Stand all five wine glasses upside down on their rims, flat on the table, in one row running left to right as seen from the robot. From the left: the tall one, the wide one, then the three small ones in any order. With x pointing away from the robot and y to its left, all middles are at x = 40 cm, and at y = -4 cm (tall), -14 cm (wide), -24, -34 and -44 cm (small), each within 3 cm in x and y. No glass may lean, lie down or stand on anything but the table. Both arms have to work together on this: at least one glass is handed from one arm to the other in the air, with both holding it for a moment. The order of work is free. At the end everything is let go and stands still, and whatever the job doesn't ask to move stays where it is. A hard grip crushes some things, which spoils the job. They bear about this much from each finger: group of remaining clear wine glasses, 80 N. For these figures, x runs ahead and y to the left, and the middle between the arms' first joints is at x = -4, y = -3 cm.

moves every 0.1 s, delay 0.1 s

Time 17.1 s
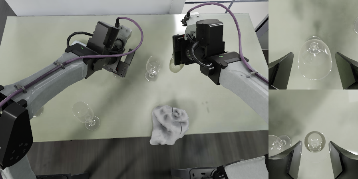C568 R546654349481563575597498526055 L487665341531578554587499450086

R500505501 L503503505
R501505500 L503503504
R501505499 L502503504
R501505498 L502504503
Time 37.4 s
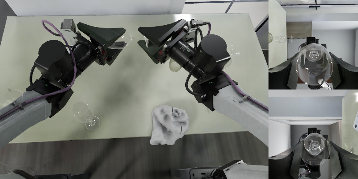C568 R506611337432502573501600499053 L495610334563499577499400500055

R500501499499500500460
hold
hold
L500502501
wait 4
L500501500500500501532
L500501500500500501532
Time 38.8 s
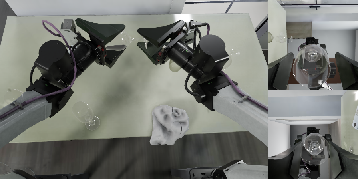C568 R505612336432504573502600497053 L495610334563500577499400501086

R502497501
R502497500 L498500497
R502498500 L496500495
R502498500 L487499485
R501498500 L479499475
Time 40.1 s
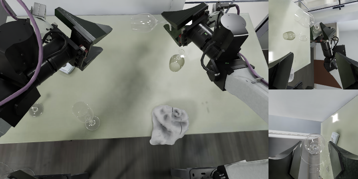C568 R533620363454515587538592504053 L480599323550530581548412503086

R582565539495502443490 L407538459485493559500
R575564521492500442490 L405546456484494560500
R560562492488496442490 L405559455484495559500
R552559475486495442490 L405562456486496557500
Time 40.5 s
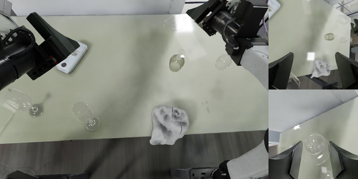C568 R557634374473536589579561500053 L454607313519557580585450515086

R546553458483493445490 L405564458489497549500
R543543447482492447490 L405568458489497542500
R529529444484492458490 L415560464492499529500
R517517448488492467490 L426551471495502519500
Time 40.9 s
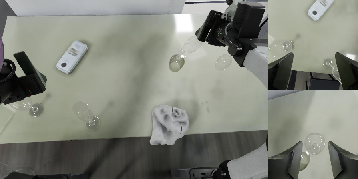C568 R570648362492557582598517498053 L424627299487568573596491525086

R505511462491493479490 L453532485499505510500
R498509472493494487490 L477520496502509505500
R499508482494496492490 L499509505503511502500
R501508486495497494490 L505506506503509500500
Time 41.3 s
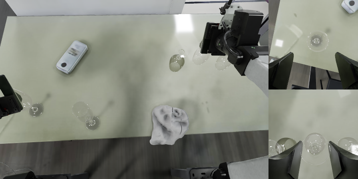C568 R571649355497561579600503501053 L409635294480568571597501526086

R500506488496497495490 L505505505502506499500
R499505489496497496490 L504505504501505499500
R499504489496497496490 L504506503501504498500
R499503490497497496490 L504506503501503498500
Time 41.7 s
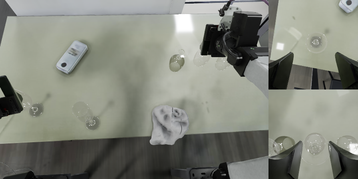C568 R572650354498562578600501501053 L410635294482567572597501523086

R499503491497498497490 L503506502
R499502494498498498490 L502503502
R500502496
R500502498
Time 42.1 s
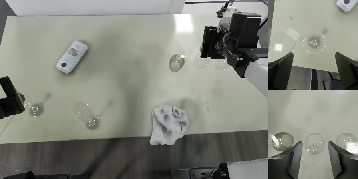C568 R571650352498564577600499504053 L410636295485567573598499521086

hold
hold
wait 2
R500503501 L499511502
R500506501 L498521506
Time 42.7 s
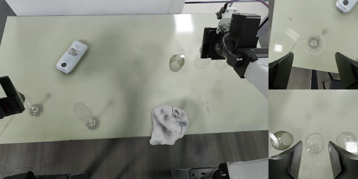C568 R572651351498565576600498504053 L410638295485567573598499521086

R500509502 L498531510
R500509504501500500490 L497533514
R500507507 L496530517
R500507509 L496527518
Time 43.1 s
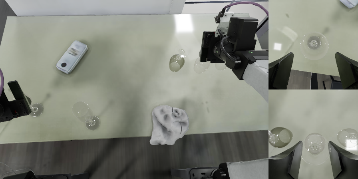C568 R572654349498567575600498504053 L410649296485569571598499521086

R500507510503500500490 L496520517503500501500
R500507510 L496515516504500501500
R500506510 L497508513503500501500
R500506510 L498504510
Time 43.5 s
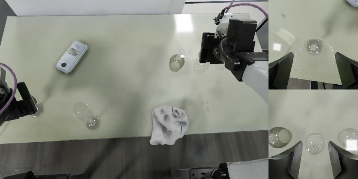C568 R572655350498566575600498504053 L409656299485568572598499521086

R500507509 L499501507
R500506509 L499501504
R500506509 L500503502
R500506509 L500503501
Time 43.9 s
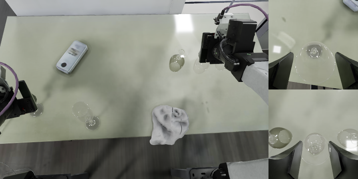C568 R572655350498566575600498504053 L409655301485566573598499521086

R500506509 L500504501
R500507508 L500503500
R500507505
R500504502
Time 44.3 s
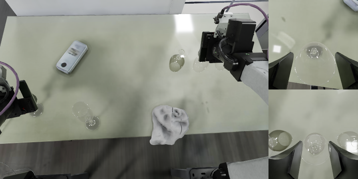C568 R572656352498564577600498504053 L409656301485567573598499521086

R500503500
R500503499
R500503499
R500503498
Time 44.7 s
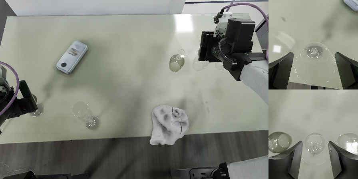C568 R572656352498563577600498504053 L409656301485567573598499521086

R500503498
R500503498
R500503498
R500503498
R500503498
R500503498
R500503498499501500530 L500500500500499500460
R500503498499501500530 L500500500500499500460
R500503498499500500527 L499500500500499500460
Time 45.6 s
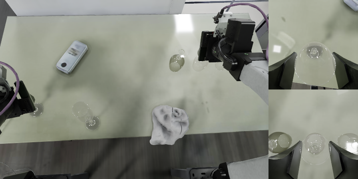C568 R572656352498564577600498504080 L409656301485567573598499521061

L499500500500499500460
R500498499 L499500500500499500460
R500498499 L500500500500500500460
R500498499
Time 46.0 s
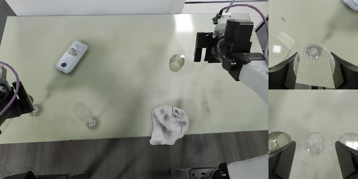C568 R572657352498565576600498504081 L409656301485567573598499521061

R500495497 L500497500
R500491495 L500493500
R500479486 L502477500500500499490
R500467477 L503460501501500498490
R493448472501500508500 L518438507502500490490
R485436470502500514500 L533422515505501481490
R468432474500500528500 L557419522505503468490
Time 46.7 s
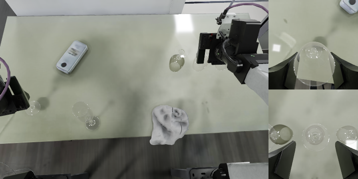C568 R571648345497565576600500503081 L411642304488566574598494521061

R454429479499499540500 L576424523504505457490
R442428481498499550500 L588436523503506449490
R436429478497498555500 L593442522503506445490
R432432477497497558500 L594455524504506443490
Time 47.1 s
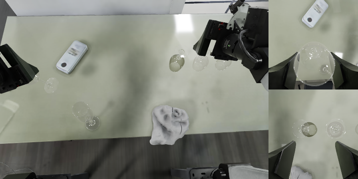C568 R558632341475561575593537502081 L433623314517562577588456516061

R432433477498497560500 L594461529506505442490
R431442479500497560500 L593464535510505441490
R430454481501497561500 L592468537510505441490
R433461484502497560500 L588466539512505442490
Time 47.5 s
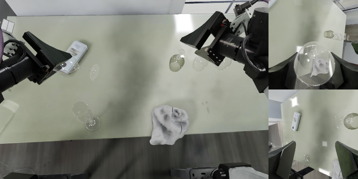C568 R539623334448545573561579495081 L460622322546546576556419515061

R438457489505498560500 L585456539515504442490
R447449494508499552500 L567447532517503450490
R455442499511499544500 L550442524517501457490
R462444509512500532500 L526441516517499469490
